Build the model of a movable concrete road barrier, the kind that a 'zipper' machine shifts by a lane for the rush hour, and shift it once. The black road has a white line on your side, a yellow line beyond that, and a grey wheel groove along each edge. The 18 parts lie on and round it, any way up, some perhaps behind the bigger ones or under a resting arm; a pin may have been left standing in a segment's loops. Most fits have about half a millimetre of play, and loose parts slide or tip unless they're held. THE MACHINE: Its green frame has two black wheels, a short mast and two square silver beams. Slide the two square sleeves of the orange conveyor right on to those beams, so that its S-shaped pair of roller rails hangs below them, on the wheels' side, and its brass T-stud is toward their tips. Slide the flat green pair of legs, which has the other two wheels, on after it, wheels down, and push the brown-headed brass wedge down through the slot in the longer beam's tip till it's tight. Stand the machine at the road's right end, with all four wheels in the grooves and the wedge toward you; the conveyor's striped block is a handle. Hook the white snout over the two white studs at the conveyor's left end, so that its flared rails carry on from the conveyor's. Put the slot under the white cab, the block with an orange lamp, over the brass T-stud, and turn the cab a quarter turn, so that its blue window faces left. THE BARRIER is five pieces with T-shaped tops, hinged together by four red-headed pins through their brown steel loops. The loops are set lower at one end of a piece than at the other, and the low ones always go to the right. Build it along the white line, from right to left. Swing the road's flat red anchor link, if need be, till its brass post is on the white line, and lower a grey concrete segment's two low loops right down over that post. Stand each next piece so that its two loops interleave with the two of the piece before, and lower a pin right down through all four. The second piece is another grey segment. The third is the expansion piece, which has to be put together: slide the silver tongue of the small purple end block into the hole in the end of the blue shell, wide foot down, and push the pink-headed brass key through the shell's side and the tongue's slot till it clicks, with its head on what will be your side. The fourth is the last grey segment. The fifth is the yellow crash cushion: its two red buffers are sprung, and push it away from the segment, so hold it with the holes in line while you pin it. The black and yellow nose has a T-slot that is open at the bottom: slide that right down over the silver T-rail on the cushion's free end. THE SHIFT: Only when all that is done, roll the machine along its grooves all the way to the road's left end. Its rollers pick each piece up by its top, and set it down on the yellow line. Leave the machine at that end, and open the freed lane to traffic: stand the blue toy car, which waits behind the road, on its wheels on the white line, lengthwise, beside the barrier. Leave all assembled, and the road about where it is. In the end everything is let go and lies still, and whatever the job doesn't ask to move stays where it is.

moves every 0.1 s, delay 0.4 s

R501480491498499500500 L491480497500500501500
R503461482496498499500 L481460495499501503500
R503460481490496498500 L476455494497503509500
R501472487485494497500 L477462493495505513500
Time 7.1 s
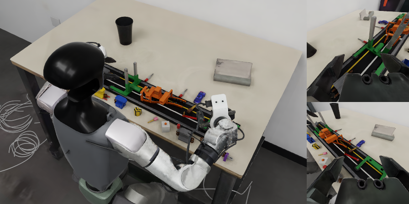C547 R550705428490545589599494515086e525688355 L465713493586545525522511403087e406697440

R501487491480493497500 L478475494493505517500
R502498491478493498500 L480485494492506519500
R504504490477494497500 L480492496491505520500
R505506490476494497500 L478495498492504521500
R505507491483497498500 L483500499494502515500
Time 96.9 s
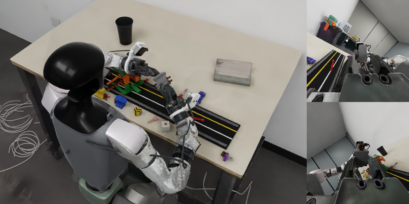C547 R508683439457457580552560560028e515701360 L505680447581489442448441438037e428684454

L509499493
L508498494
L507497495
L507497495
L508496494
L507496495
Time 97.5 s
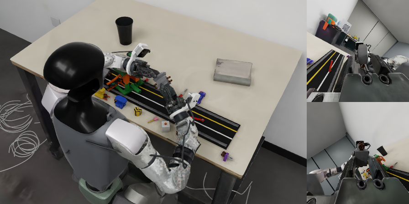C547 R508683439457457580552560560028e515701360 L507680445580489441448440439037e429684454

L504496498
L502497499
L501497500
L501497500
L501497500500500499463
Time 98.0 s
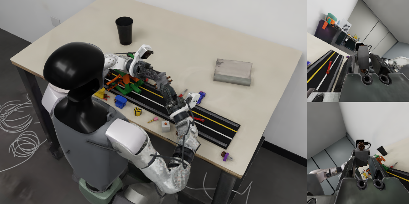C547 R508683440457457580552560560028e515701360 L510680443580490441448440439037e431685453

L501497500500500499463
L501498500500500500477
L501499500500500500479
L501499500500500500479
L500499500500500500479
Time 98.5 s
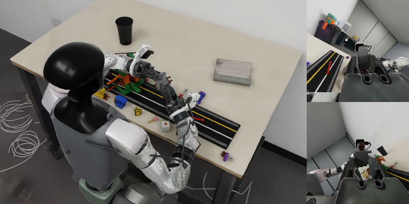C547 R509683440457457580552560560028e515701360 L510680443580489441448440439022e431684453

hold
Le502504498
Le502504498
hold
hold
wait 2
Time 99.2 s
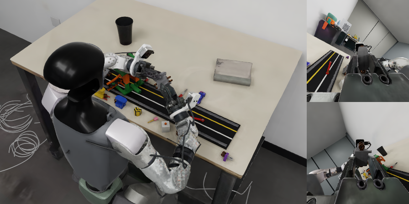C547 R509683439457457580552560560028e515701360 L510679443580490441448440439022e431684453

R499501500500500500514
R499501500500500500512
R500501500500500500510
hold
hold
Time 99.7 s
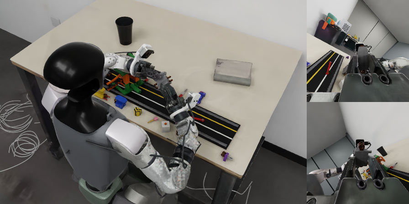C547 R509683439457457580552560561028e515701359 L510679443580490441448440439022e431685453

R502500500
R509507489499501499500
R516514478498501498500
R515512480499502498500
R516510488495503492500
R518511492490504486500
R521515493486505482500
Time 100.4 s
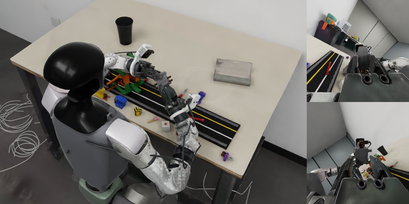C547 R510685436456458580552561560038e516700358 L510679443580489441447440439022e431685453

R521516495485506482500
R520515496485507482500
R520514495485507481500
R519513495485506481500
R519513496485506481500
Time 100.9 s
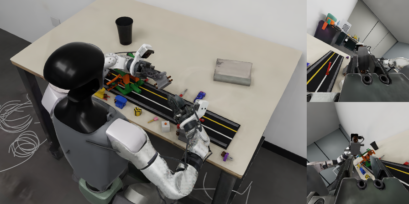C547 R517691432454478586566557549038e519694352 L510679443580489441448440439022e431685453

R520513496485507482500 L503507501507501502490
R520511496486507481500 L506513502514503505490
R520511496486507481500 L509520503520503508490
R520512495485507481500 L509523503521503508490
R520512495485507481500 L509525503521503509490
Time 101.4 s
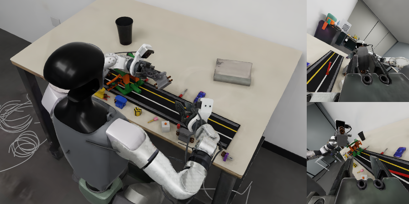C547 R524698430461511591584545531038e523686349 L510679443580490441447441439022e432684453

R521512495485506480500 L510524503521503508490
R521513495485506480500 L511524504521503508490
R521515495485506480500 L511524504522503508490
R522515494485506480500 L512525505522503509490
R523515493485507480500 L512526505522503509490
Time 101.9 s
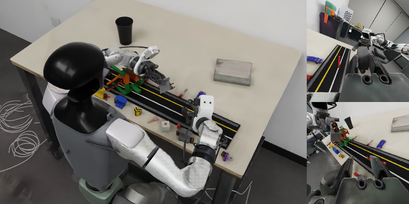C547 R532704428476541588596525515038e525679347 L514688444576518437449456426022e437679454

R517510494489505487500 L513527505522503509490
R511505496494503493500 L512527505522503509490
R507501498498502497500 L513526506522503509490
R507499498 L513527507522502510490
R506497499 L513526507521502510490
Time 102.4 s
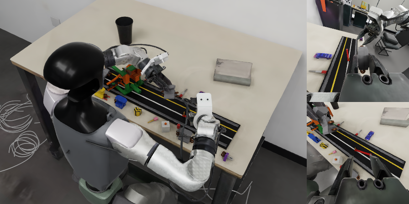C547 R538710426494562578600501506038e527674349 L519697444568545442448474418022e445675453

R506497499 L511523508519501509490
R505498499 L509519508516500507490
R504498500 L505516508511499505490
R503498500 L504513507508499503490
L503510506506499502490
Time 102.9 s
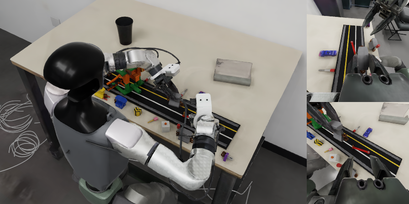C547 R539711426496564577600500506038e528674349 L524708444558568454445491417022e454672449

L503509505505499502490
L502509505504499502490
L502510505504499502490
L502509505504499501490
L501507504504500501490
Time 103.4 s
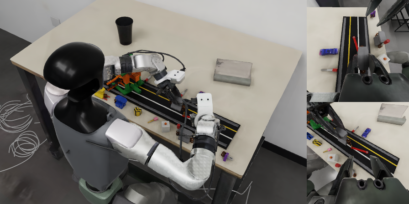C547 R540710426497563577600499505038e528674349 L526713444554574460444496417022e459673446

L500504504503500501490
L499503504
L499502504
L499502503
L499502504
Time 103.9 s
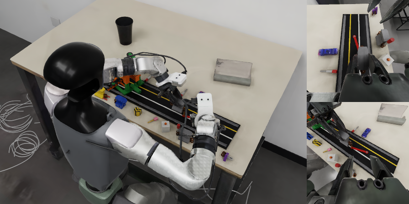C547 R540710426497563577600499505038e528674349 L527715444554575462445498417022e460673444

L500502503
L500501503
hold
hold
hold
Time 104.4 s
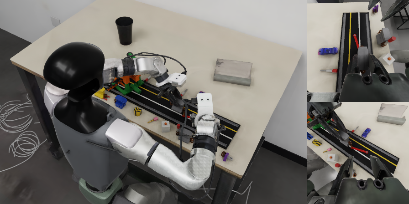C547 R540710426497563577600499505038e528674349 L527716445553576463445498417022e460673444

L500501501
L500502501501499500490
L500504501
L499506500
L499508499
L499509498
L499506499
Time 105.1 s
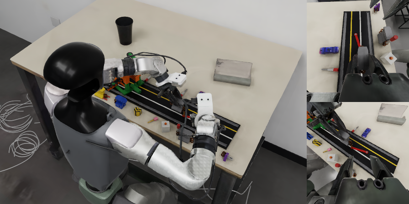C547 R540710426497563577600499505038e528674349 L527716446554577465446500416022e460674444

L499504500
L499503500
L499503500
L499503499
L499502499
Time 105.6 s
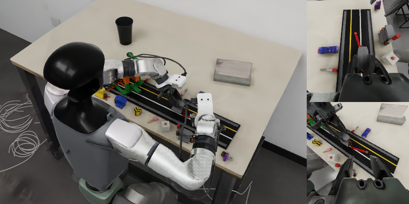C547 R540710426497563577600499505038e528674349 L527718445554577465445500416022e460674444

L500501500
hold
hold
hold
hold
hold
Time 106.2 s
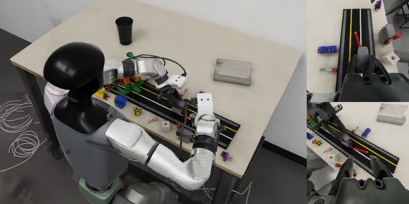C547 R540710426497563577600499505038e528674349 L527719446554577465446500416022e460675444

L500502499
L501504498
L501504499
L501502500
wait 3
L500503499
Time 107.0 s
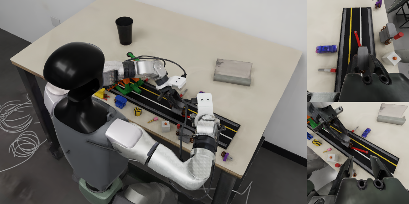C547 R540710426497563577600499505038e528674349 L527720445554577465446499416022e461675443

L500506500499501500490
L500505500
L500505502
L500506500
L500505501
L500502500
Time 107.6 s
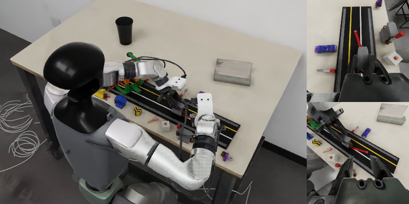C547 R540710426497563577600499505038e528674349 L527721445553577464446499416022e461676443

hold
hold
hold
L500501500500500500514
L500501500500500500512
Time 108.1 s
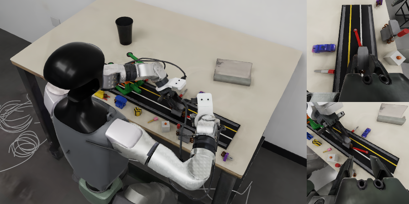C547 R540710426497563577600499505038e528674349 L527722446554576464445498416022e462677441

L500501500500500500510
hold
hold
hold
L495487502500499500500
L490475504500498500500
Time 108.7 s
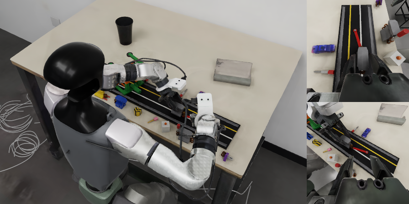C547 R540710426497563577600499505038e528674349 L527723445553576463445499417033e460676443

L478471500499492497500
L473474489497488493500
L479482487497490494500
R488500510501495501500 L482482482497493494500
R477499520502490502500 L480481490499490492500
R470502524501487502500 L473481496499488492500
R468506522499486502500 L472479495499489491500
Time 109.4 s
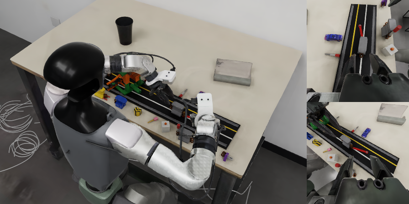C547 R540710426497563577600499505038e528674350 L516716449560576473458501409033e446675452

R467506523499486502500 L470477498499489490500
R468506523500487502500 L468478501499488490500
R469506522500487502495 L468479500499490489500
R469505523500487502495 L467481502499490488500
R469504523501487502500 L467481504499491487500
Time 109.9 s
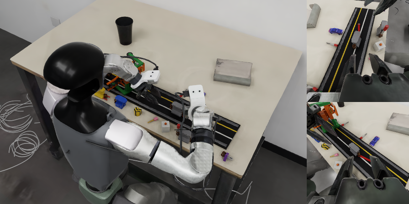C547 R530708436483560578598499521038e530677358 L504712449569570485476503403033e428677455

R469504523501487501500 L468483505499492486500e452497477
R469504524501487501500 L468486507499492485500e454493473
R468502525502487501500 L469488509500492485500
R468503525502488501500 L470489513503493484500
R468502525502488501500 L471492512503494484500
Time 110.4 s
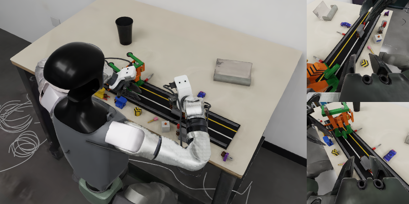C547 R517708447467557575592501539034e530681370 L486709451579562496494501400033e407676449

R468501526502489500500 L471495513504493484500
R468501526502489500500 L483492511504496488500
R467501526502490500500 L495490506504499493500
R470501523502491500500 L502491503503501497500
R479501515502493500500 L500496501
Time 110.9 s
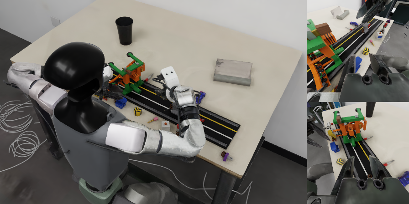C547 R504707459453553571584501554034e527683382 L470712455588548505508496400033e392671439

R483500513501494500500 L500497501
R482499512501495500500 L500497501
R480498513501495500500
R483500510501496500500
R485499509501496499500
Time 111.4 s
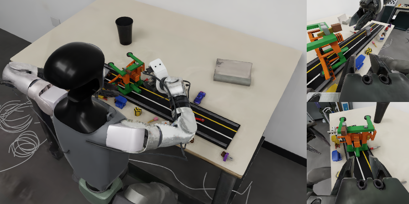C547 R495708468446551567578501562034e523683393 L469710457590542508509498400033e390669437

R487499507501496499500
R487498506502496499500
R487499506502496500500
R486498506501496500500
R487498505501496499500
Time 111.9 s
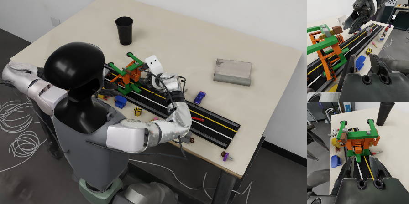C547 R490707472443550565576501565034e520683398 L469709457591542508509499400033e390668437

R490498503501497499500
R492499501501497499500
R492498501501497499500
R491498500501497499500
R491498500501497499500
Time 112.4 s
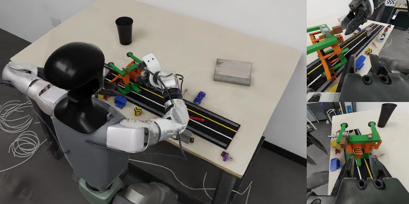C547 R488707474442550565575501566034e518682400 L469709457591542508509499400033e390668437

R493499500
R497499500
hold
hold
hold
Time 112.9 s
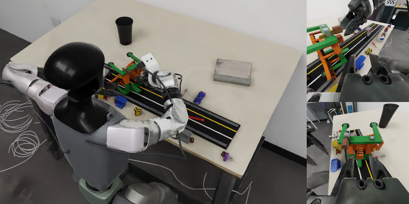C547 R486707474441550564574500568034e517682401 L469709457590542508509499400033e390668437

R496504503500501500500
R493508506501503500500
R492510509501503499500
R494510508
R495511507
R497507505
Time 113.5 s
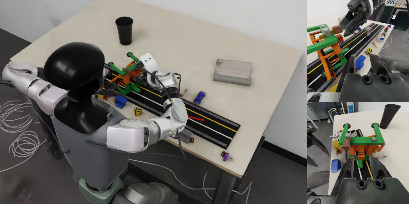C547 R484708475441549564573500568034e516683401 L469709457590542508509499400033e390668437

R497505505
R497505505
R495505505
R496506505
R497504503
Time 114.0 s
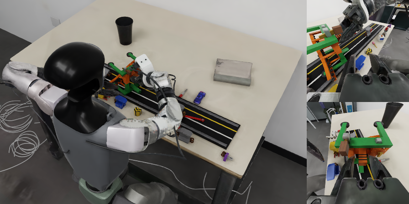C547 R482711478442549565575499567034e513684404 L469709457590542508509499400033e390668437

R498502501
hold
hold
R499501500500500500466
R499501500500500500466
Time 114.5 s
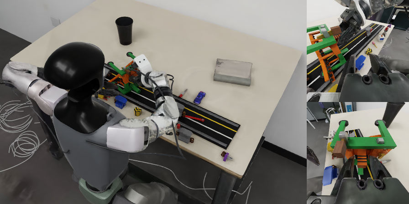C547 R480712480442549565575499566034e511684405 L469709457590542508509499400033e390668437

R499501500500500500480
R500501500499500500483
R499501500499500500483
R500501500499500500483
hold
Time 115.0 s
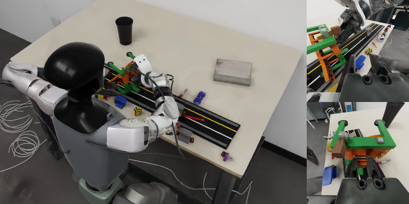C547 R480712480443549566575499566018e511684405 L469709457590542508509499400033e390668437

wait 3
R501488499500499497490
R502475499499499494490
R504471497499497487490
R504471498500495484490
R504476497500493481490
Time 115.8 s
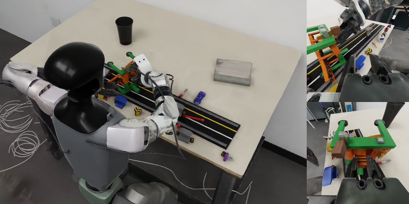C547 R480712480443551565575499566018e511682406 L469709457590542508509499400033e390668437

R506480497500493479490
R509481496501493478490
R511481496501493478490
R513482494501492479490
R514482494501492479490
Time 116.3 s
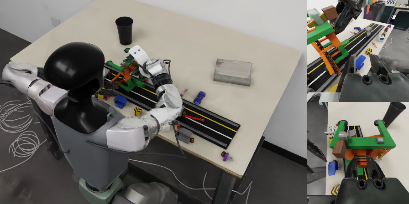C547 R482703478453566559567484572018e513672408 L469709457590542508509499400033e390668437

R517482493502492479490
R518482492502491479490
R520482491502490479490
R521483490503490479490
R523483489503489479490
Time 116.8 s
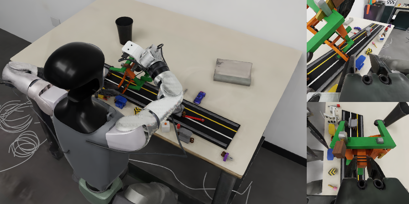C547 R486696474469579552549466580018e514662409 L469709457590542508509499400033e390668437

R524484488503489479490
R526484487503488479490
R529485486504488480490
R532486485504487480490
R533487484503487480490
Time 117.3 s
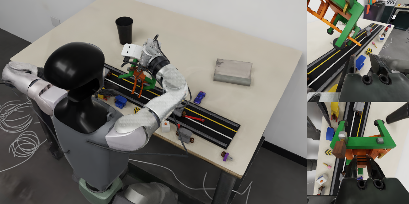C547 R494691468487587548522455587018e517653405 L469709457590542508509499400033e390668437

R534488483503486480490
R536490483502486481490
R537492483502485481490
R537494483501485482490
R527495489502490487490
